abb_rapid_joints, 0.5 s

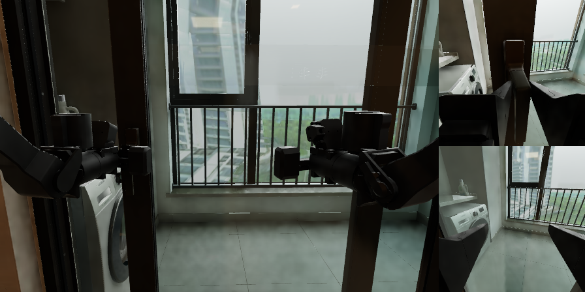R joints 20 85 36 48 5 0, 423 -186 232, 96 26 -3, 26 -96 0, 86. L joints -12 97 46 47 -1 0, 483 224 218, 98 -19 -6, -19 -98 -1, 22. Camera -139 6 365, 98 -2 -20, -2 -100 0
T_ROB_R: MoveAbsJ [20.2,85.4,36.3,47.7,4.8,0.1], vmax, fine, tool0;
T_ROB_R: g_MoveTo 86.0;
T_ROB_L: MoveAbsJ [-12.4,96.7,46.3,46.8,-1.4,0.3], vmax, fine, tool0;
T_ROB_L: g_MoveTo 22.0;

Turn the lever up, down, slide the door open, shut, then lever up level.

T_ROB_L: MoveAbsJ [-7.3,95.8,45.0,47.9,2.2,0.5], vmax, fine, tool0;
T_ROB_L: g_MoveTo 16.1;
